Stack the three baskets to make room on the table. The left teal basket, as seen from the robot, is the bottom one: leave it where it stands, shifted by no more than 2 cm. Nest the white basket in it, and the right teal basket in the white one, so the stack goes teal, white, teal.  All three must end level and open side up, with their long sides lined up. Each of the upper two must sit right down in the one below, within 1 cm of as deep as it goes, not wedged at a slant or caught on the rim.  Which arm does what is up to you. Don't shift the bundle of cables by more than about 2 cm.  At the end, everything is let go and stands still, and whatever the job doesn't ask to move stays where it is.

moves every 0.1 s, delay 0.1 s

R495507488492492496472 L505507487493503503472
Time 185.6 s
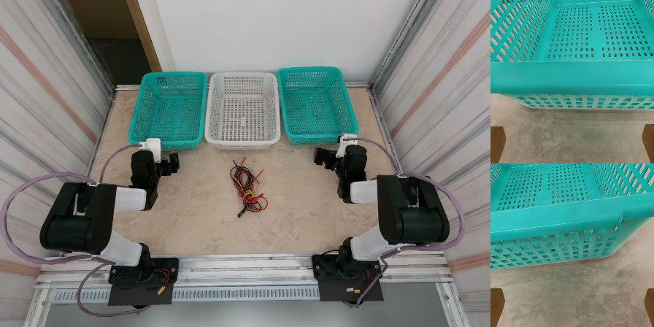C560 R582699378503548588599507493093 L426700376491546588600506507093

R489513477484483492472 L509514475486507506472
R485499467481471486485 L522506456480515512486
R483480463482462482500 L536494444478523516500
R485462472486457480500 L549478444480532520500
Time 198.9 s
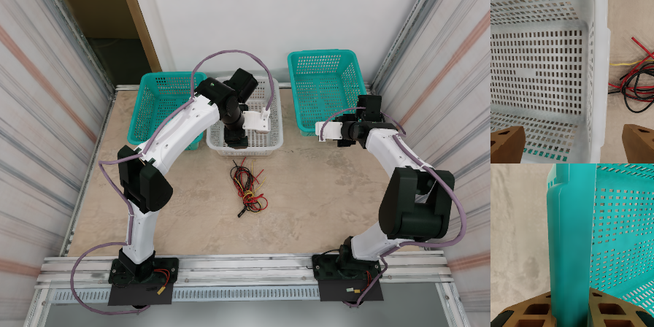C560 R578682389484575564496435576011 L499669374521594526500526404065

L497500496
hold
hold
hold
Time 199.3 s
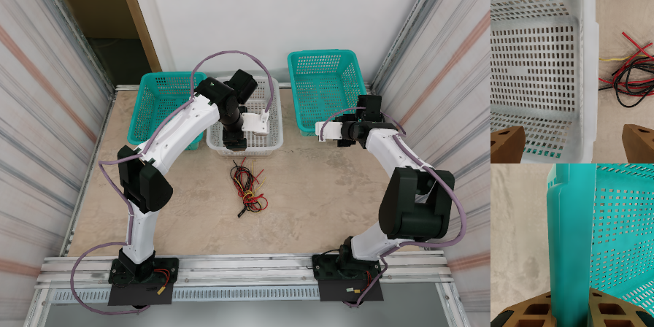C560 R578682389484575564496435576011 L498669373520595523499524403065

L506497515513497497500
L513495529526494495500
L514508527537492496500
L519507523547491495500
L520515518540493495500
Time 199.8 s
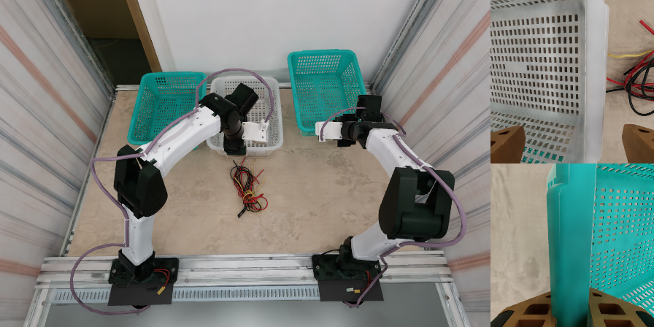C560 R578682389484575564496435576011 L497678374516594531499531405065

L520519523532495495500
L513513528522494494500
L504512523513494497500
L503506518509495497486
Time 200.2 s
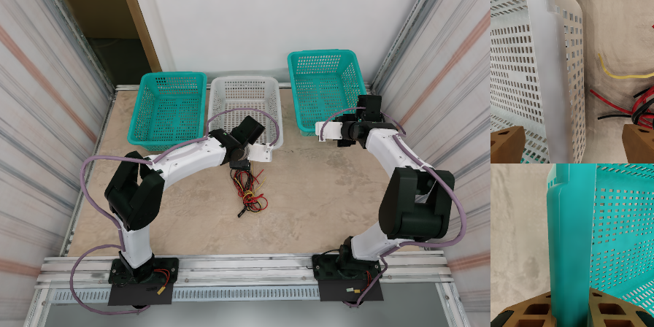C560 R578682389484575564496435576011 L501692373514584552496553415065

L502505514506496498486
L500503511506496498493
L499502510505496499500
L499502510505496499500
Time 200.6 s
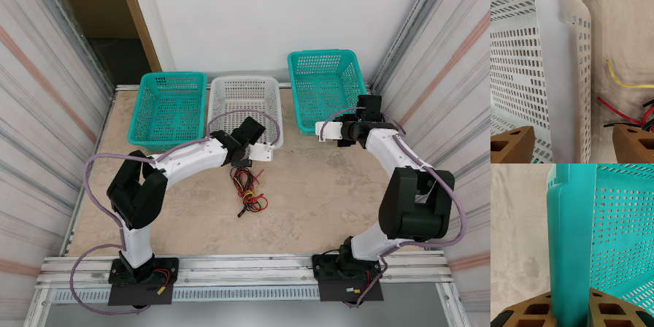C560 R578682389484575564496435576011 L502693374515583554497554416052

L498502510505496499500
L498502508504497499486
L499502506503497499486
L500500505502498499492
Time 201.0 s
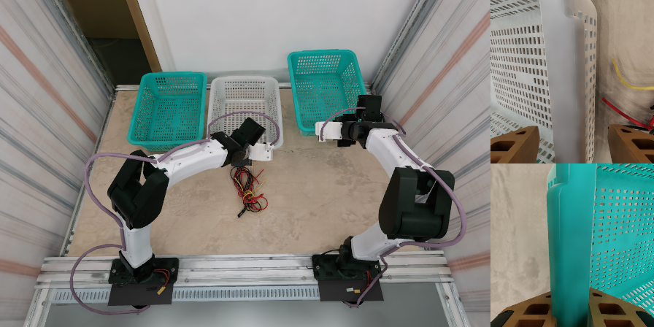C560 R578682389484575564496435576011 L501693376514582556498557418042

L501499503
hold
hold
L499500499500500500463
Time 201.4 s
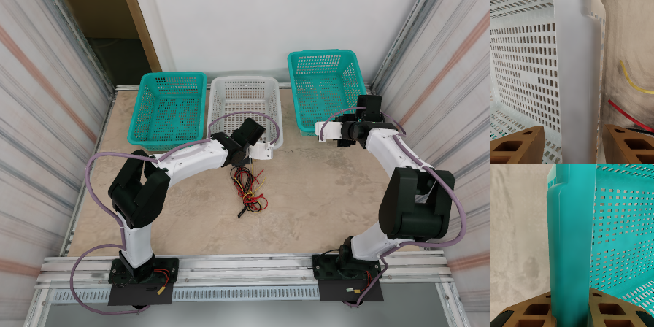C560 R578682389484575564496435576011 L501693377514580558500558419038

L500500499499500500463
L499500499499500500486
L500498500500500500490
L500498500500500500490
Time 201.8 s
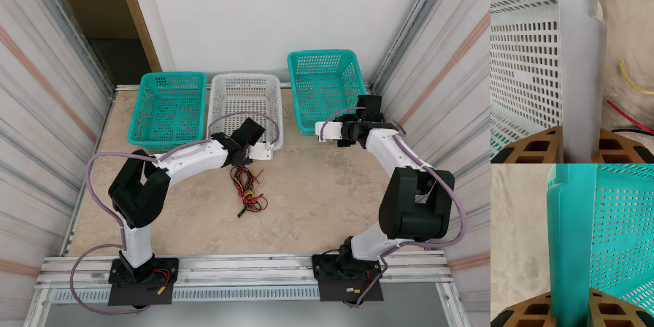C560 R578682389484575564496435576011 L501694377514581558501558419011

L500498500500500500490
L497495497499500502490
L494491494497500504490
L491474492496500505490
L489458490496500506490
L491436492498501505490
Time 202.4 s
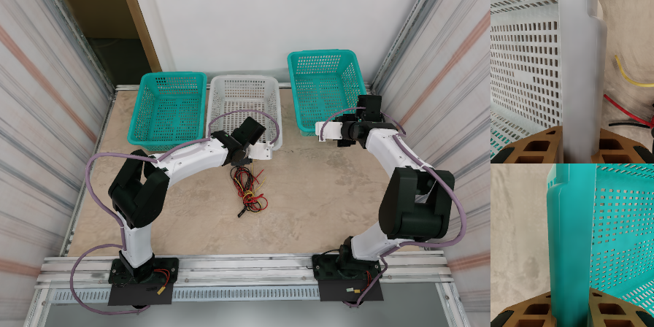C560 R578682389484575564496435576011 L500692375511583555499555417011

L495416496
L500407501506501498490
L502408503508501496490
L502426502509501496490
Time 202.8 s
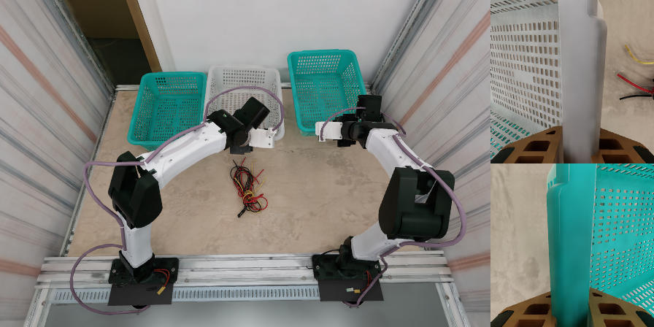C560 R578682389484575564496435576011 L500674376510584554498554416011

L502441503508501496490
L501463501506501498490
L500474500505501499490
L500481501505501499490
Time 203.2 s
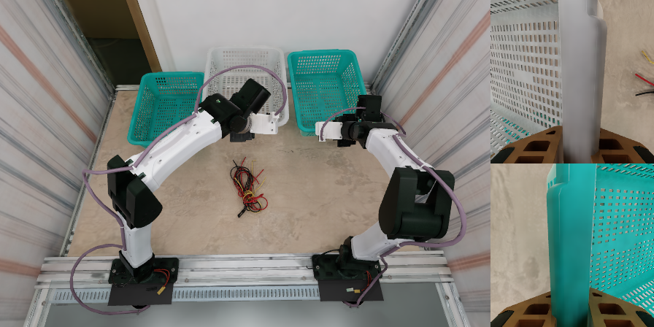C560 R578682389484575564496435576011 L501660377513581557501557418011

L501482502505501499490
L502481503506501498490
L502481503506501498490
L502481503506501498490
L502481503506500498490
L501483503505500498490
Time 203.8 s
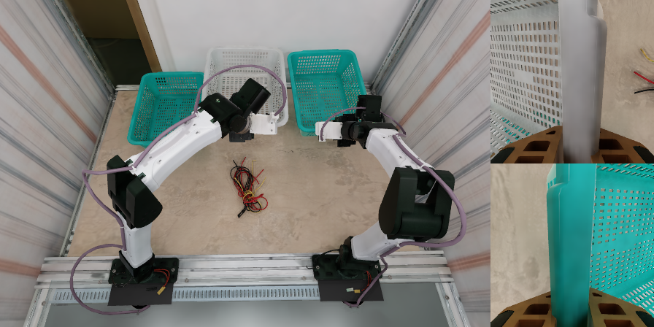C560 R578682389484575564496435576011 L501660377512581557500557418011

L500485503504500498490
L500490502503500499490
L501492500
L501493500
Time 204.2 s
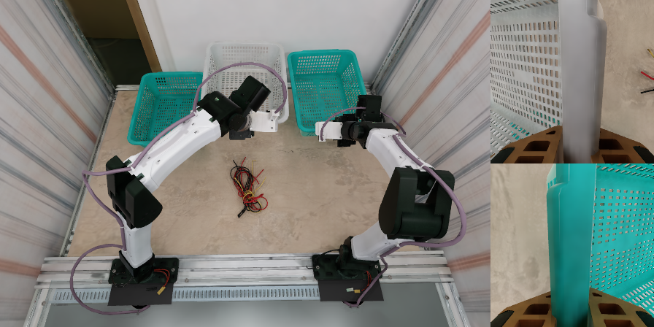C560 R578682389484575564496435576011 L501658378512580559500559419011

L501494500
L501495499
L501496499
L501496499
L501496499
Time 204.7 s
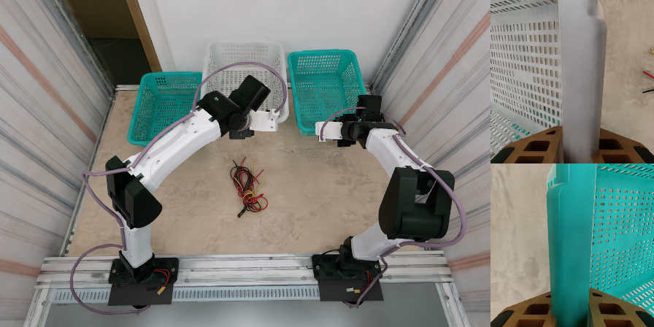C560 R578682389484575564496435576011 L501657378512579560500560420011

L501497500
hold
hold
hold
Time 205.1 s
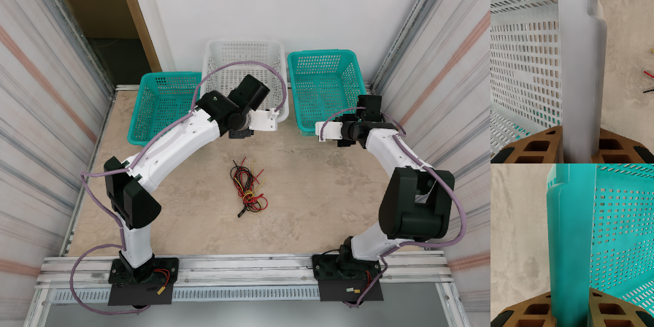C560 R578682389484575564496435576011 L501656378513579560501560420011

R497499500500502500490 L495499501501502499490
R494500500500504500490 L489498503501504498490
R483500499500506500490 L465500503501505498490
R474500498500508500490 L445505504499505499490
R457500495501508500490 L425511505498504501490
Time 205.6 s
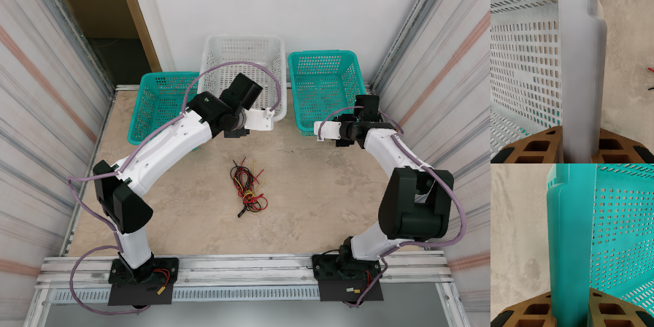C560 R576682389486576563498436577011 L496654377516577562499562422011

R448499493501509500490 L422512506497504501490
R444500491501510500490 L426514503497506500490
R444499490501511500490 L431516502496508499490
R446499491502511499490 L433517502497508499490
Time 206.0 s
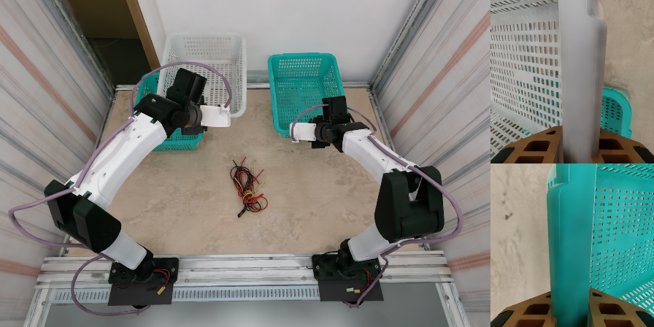C560 R555683387485577562498437578011 L466653380512577562502562422011

R446499494502512499490 L435516503497507498490
R446500497502512498490 L445518506498506497490
R445499499501512498490 L455520508499505496490
R448500498501511498490 L474532509499505496490
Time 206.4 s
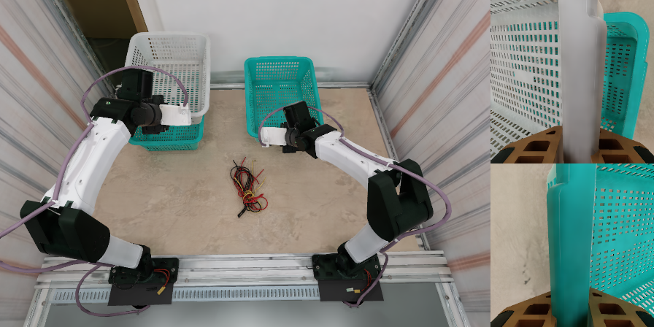C560 R532683384484577562499437578011 L439654381507578562504562422011

R451501497501510497490 L487542509499505495490
R462510497499508497490 L500553508498505495490
R470519498498507496490 L507558507497505494490
R487526499497507495490 L511555506497505494490
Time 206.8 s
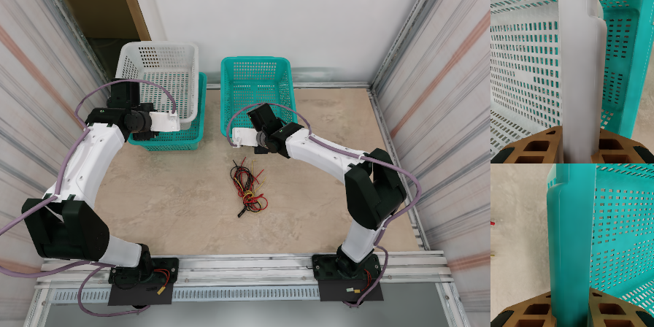C560 R511683383482576562501437578011 L431665382505579561504561421011

R498529499497507494490 L510552505496505494490
R506523500498507493490 L510546503495505494490
R509516501500506494490 L510542501493505494490
R509509501501505494490 L510537499493504494490
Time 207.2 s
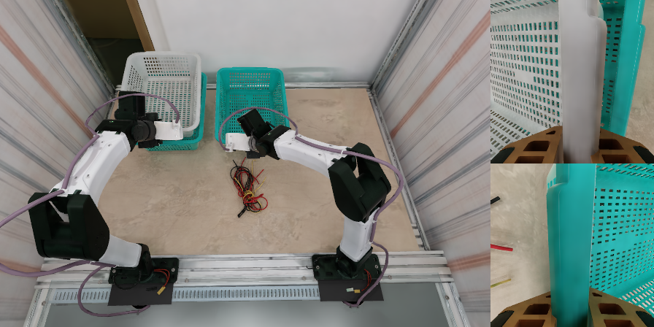C560 R508691382483580558501441581011 L431674382506579561504561421011

R508505501502505494490 L510532499493504494490
R508505501502505495529 L509530498493504494529
R509505501502505495529 L508529498493504494529
R509506500501505494522 L508530497492504494522
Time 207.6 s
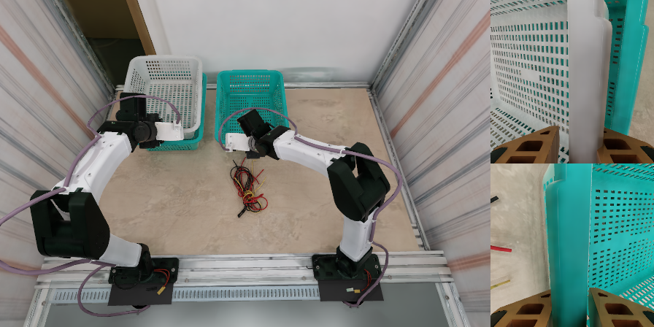C560 R507691383483579559502440580027 L431675384506578562504562422028

R510510496499504493500 L509534492489504494500
R509511494497503494500 L508536489488504495500
R507512493496502495500 L506532487488503496500
R507512493496501496500 L504525488490502497500
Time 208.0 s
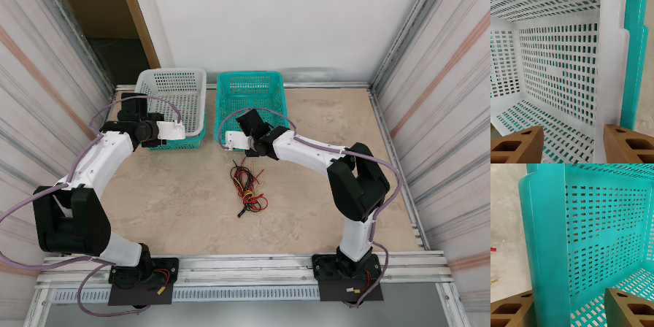C560 R508690384486577563503437578038 L433676385509577563503563422039

R510507485494501495517 L502519485492501498526
R513501477493501494517 L499507482495500500526
R517481464494500495509 L497501478499499500513
R521459455496498497500 L496497476503499500500
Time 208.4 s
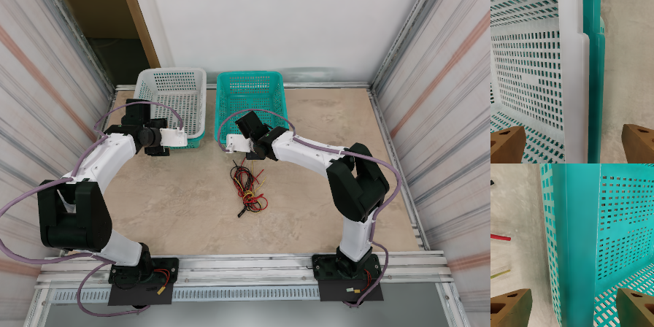C560 R510692381491580559501441581055 L434685381513583555503555416065

R537444459499496500500 L496500481506499500500
R553445465501494502500 L497500494509499500500
R570468476500493501500 L498507495504499501500
R580489485497492499500 L498512491498499501500
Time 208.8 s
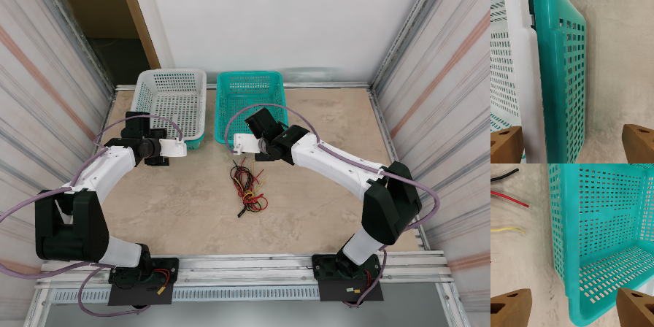C560 R516676372488578561501439579055 L434689376513582556504556417065

R581501489496491498500 L497503482492499501500
R576502489496489499500 L497497475488498501500
R571499488497488500500 L500471473486496501500
R568496488499488501500 L503447472485494501500
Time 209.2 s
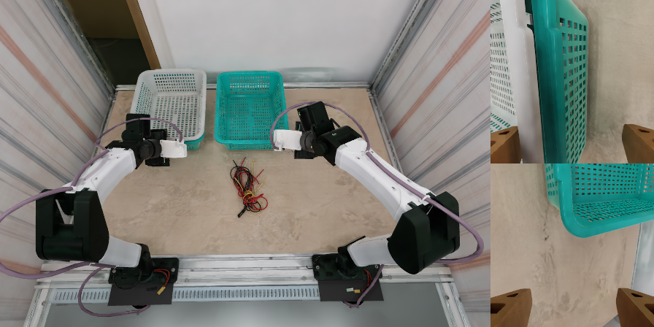C560 R549672371491579560503440580055 L434690375513582556503556417065

R558497488499490501500 L526435480488493500500
R548499488499491501500 L548433489491493500500
R530501489499493502500 L570457488489495499500
R519501490499495502500 L575482488485494499500
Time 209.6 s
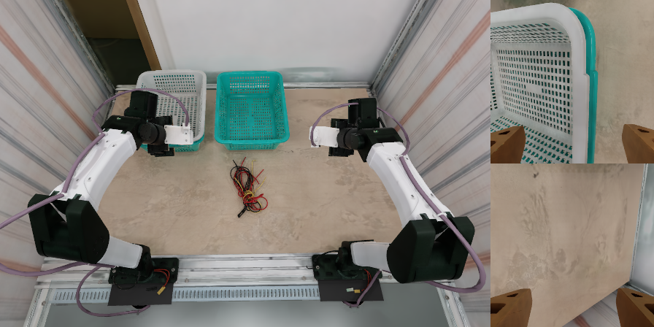C560 R573670371494579561505440580055 L446671374516586549504549413065

R505500491500494503500 L573502485482493501500
R498500491500494503500 L572503485482493502500
R495499492501494503500 L571496488485494502500
R495499492501495502500 L570491490487495502500
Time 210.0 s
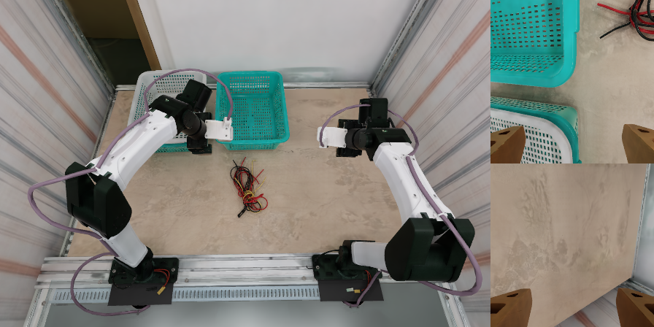C560 R576670371493580560504440580055 L476673373519593533501533406065

R495499492501495502500 L559490492489495502500
R496500492500495502500 L549492492491496502500
R496501492500496502500 L532491493495497502500
R497502494 L521490495498498501500
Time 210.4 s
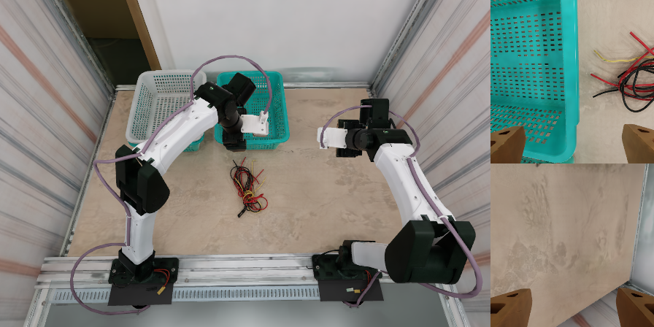C560 R576669370491579561503439579055 L499672374521594525500526403065

R498503496 L508489494
R499502498 L502489494499497501500
L498490493499497502500
L498491494
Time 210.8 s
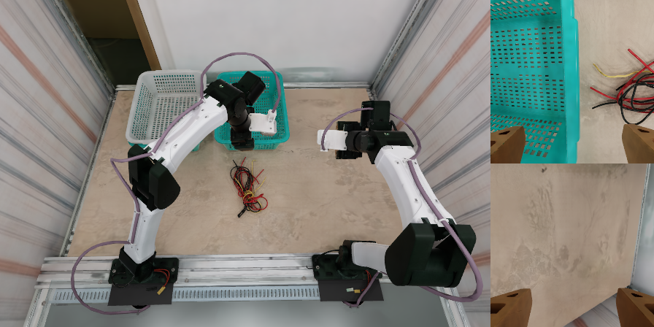C560 R575670369488579560502440580055 L503672375521595524500525403065

L498492494
L498492494
L499492495
L498495497
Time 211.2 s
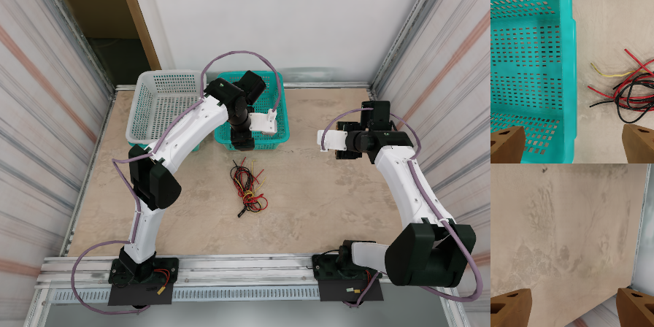C560 R575670369488579560502440580055 L504671373521595523501524403065

L498497499
L497500501
L498499502
L499499502
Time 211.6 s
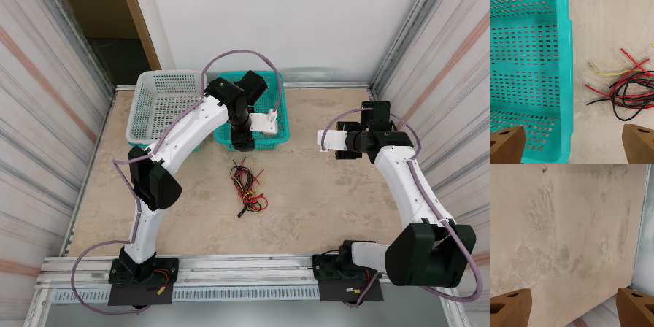C560 R575670369488579560502440580055 L503670372519595523502523403065

hold
hold
hold
L508497517514498497500
L515495534527496495500
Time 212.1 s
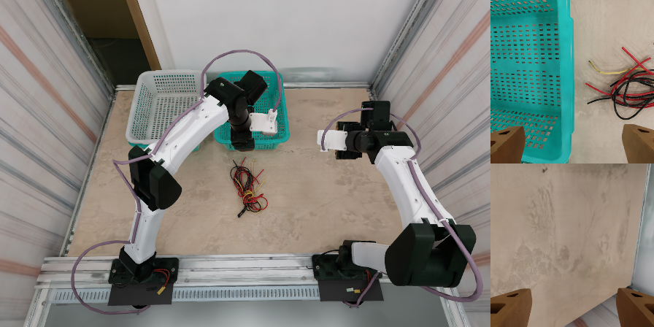C560 R575670369488579560502440580055 L503670373519595524502524403065

L519507535537494496500
L523505535546494495500
L521511531540496495500
L519515533532498494500
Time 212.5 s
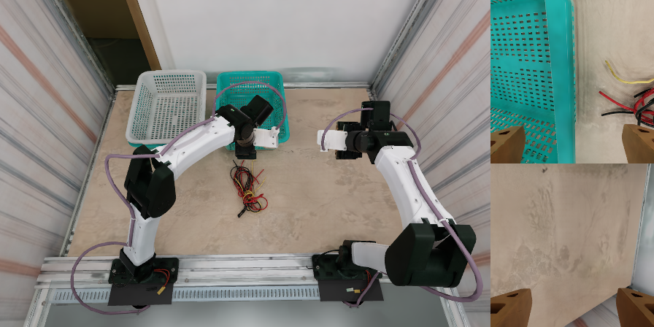C560 R575670369488579560502440580055 L504686375510590543500543410065

L512510531520498494500
L505509524511499496500
L503504518507500498486
L500506513505500499486
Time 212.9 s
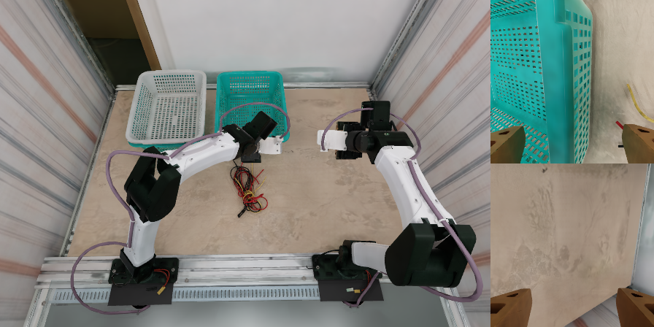C560 R575670369488579560502440580055 L508692380512582556502556417062

L498504510504500500493
L498501510504500499500
L498502509504500499500
L498502509504500499500
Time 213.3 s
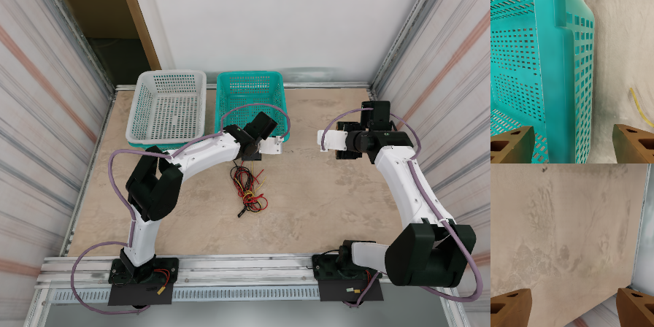C560 R575670369489579560502440580055 L509692381513581557502557418052

L498502507503500500486
L499500505502500500486
L500499503502500500493
hold
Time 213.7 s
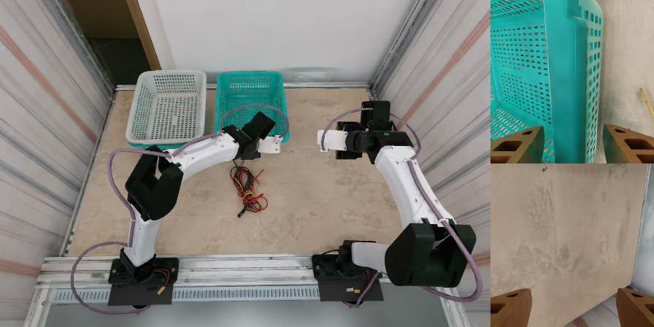C560 R575670369489579560502440580055 L508693382513580559502559419038

hold
hold
L500500499499500500462
L500500499499500500462
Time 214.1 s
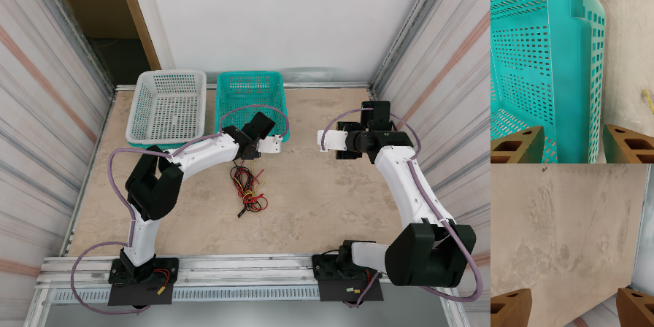C560 R575670369489579560502440580055 L508693383513579560502560420038

L500500499499500500486
L500502498498500500490
L500502497498500500490
L500501498499500500490
L496498494497500502490
L493494490494500504490
L490476487493500506490
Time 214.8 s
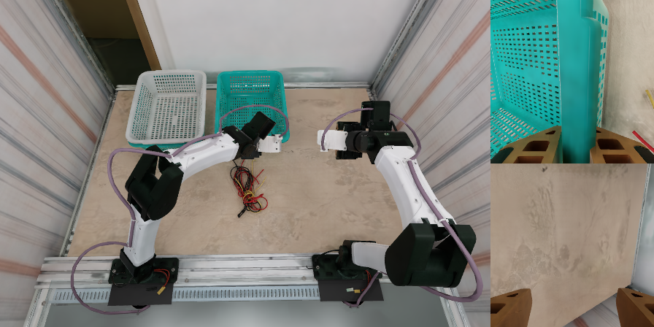C560 R575670369489579560502440580055 L508692383513579560502560420012

L487458486492500507490
L487436486493500507490
L489419489496500505490
L494411497501500501490
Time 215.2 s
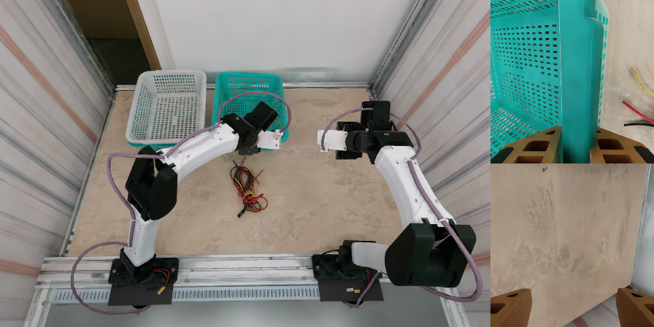C560 R575670369489579560502440580055 L506682380508585552498552415012

L497413502504499499490
L501431506506499497490
L504449509508499495490
L500472505505499498490
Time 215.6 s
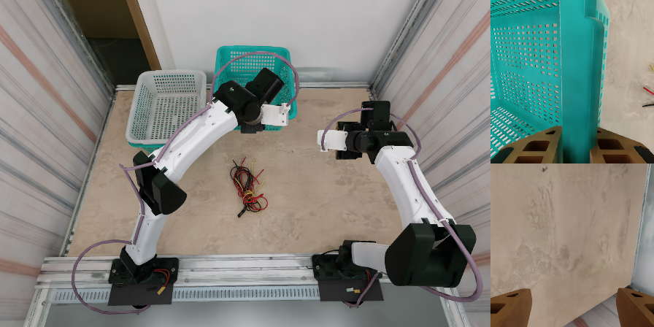C560 R575670369489579560502440580055 L509657382512582556500556417012

L498482504504499499490
L498483504505499498490
L498480504506499497490
L499477505507499496490
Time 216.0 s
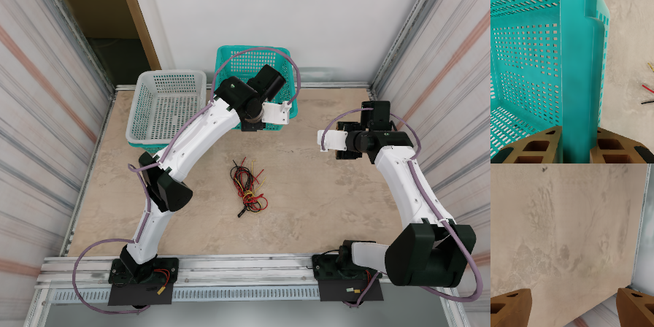C560 R575670369489579560502440580055 L509657382511584554499554416012

L499477506507499496490
L499477505507499496490
L499477505507499496490
L500478505507499496490
L500479504507499496490
L500480504506499497490
L500482503505499497490
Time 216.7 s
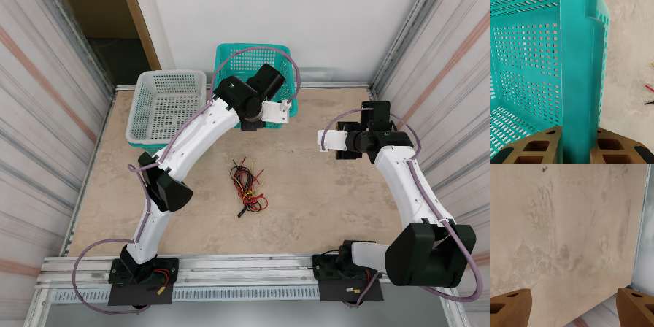C560 R575670369489579560502440580055 L509655383511582556500556417012

L500487501504499498490
L499496499
L499502498
L501507499
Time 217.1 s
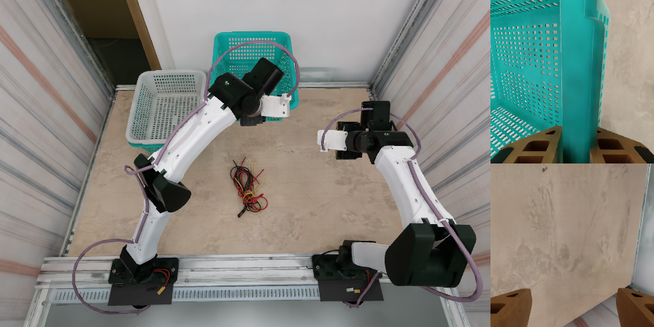C560 R575670369489579560502440580055 L508649384513579560503561421012

L502510499497501501490
L502509499
L502509499
L502509499
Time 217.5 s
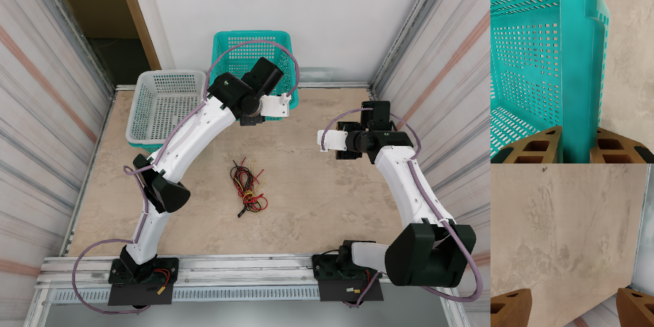C560 R575670369489579560502440580055 L508649383513579561503561421012

L502508499
L502505499
L502504499
L502503500
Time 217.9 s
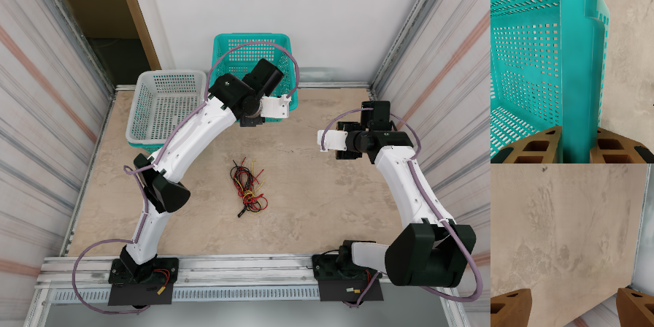C560 R575670369489579560502440580055 L508651383512579560502560420012

L501503500
L501503500
L501503501
L500503501
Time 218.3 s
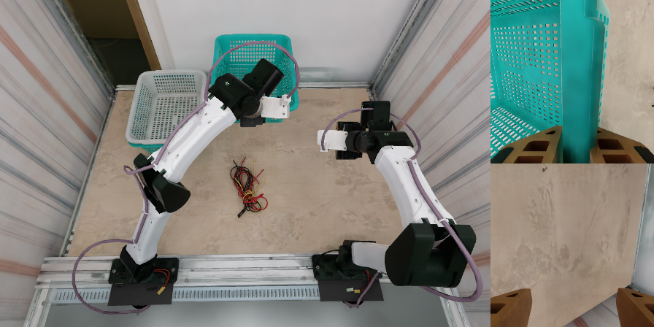C560 R575670369489579560502440580055 L509651383513580559502559419012

L500502501
L496499504502501499490
L492495507505502497490
L470493505506502497490
L449479502508502495490
L433465499511502494490
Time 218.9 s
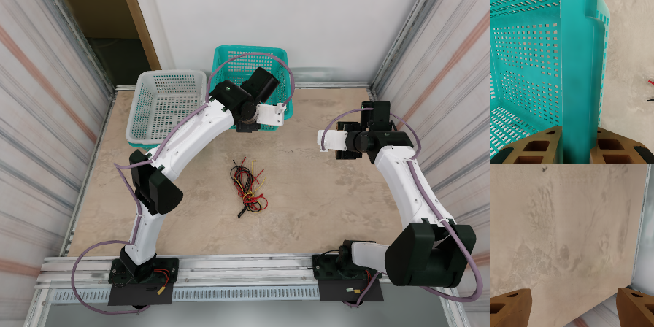C560 R575670369489579560502440580055 L503660383510583554498555416012

L428458500513501493490
L430465499512502494490
L434477498510504495490
L436487497507505497490
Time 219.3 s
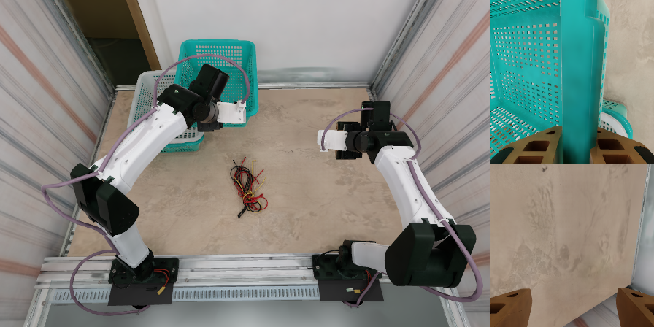C560 R575670369489579560502440580055 L476654382510580559502559419012

L437491496506506497490
L439488497507506497490
L440485497509506496490
L450485500510505496490
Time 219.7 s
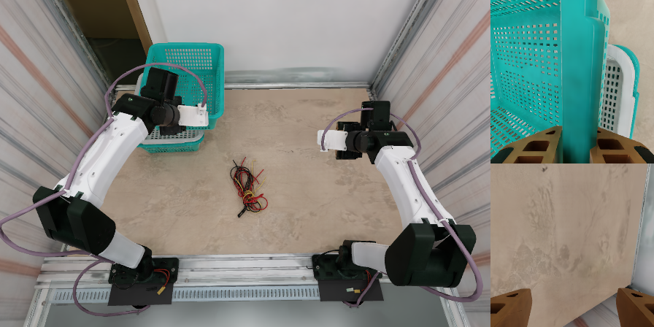C560 R575670369489579560502440580055 L450656381508580559504559419012

L459488503511504496490
L477502507510504497490
L489513509509504496490
L502526509507505496490
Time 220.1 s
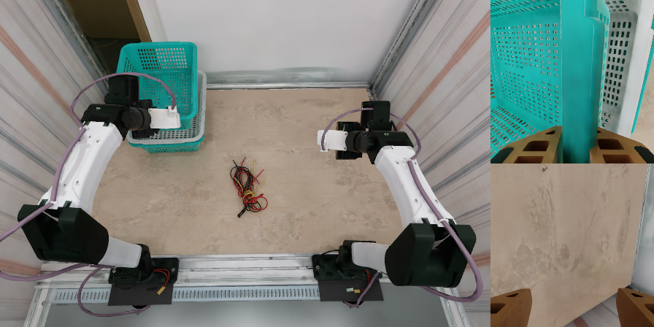C560 R575670369489579560502440580055 L432660380505579561507561421012

L508531509506504496490
L510527508506504496490
L509526506504503496490
L508518505503502496490
